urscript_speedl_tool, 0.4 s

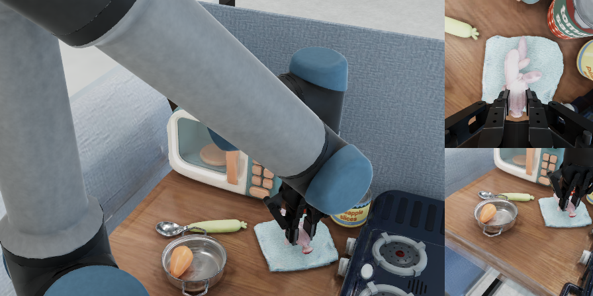R 124 600 655, -1 100 0, 93 1 36, 20. Camera 647, 0 56 83, 100 0 0

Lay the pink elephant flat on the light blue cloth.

speedl(in_tool([0.000, 0.000, 0.002, 0.00, 0.00, 0.00]), a=5)
rq_move(254)
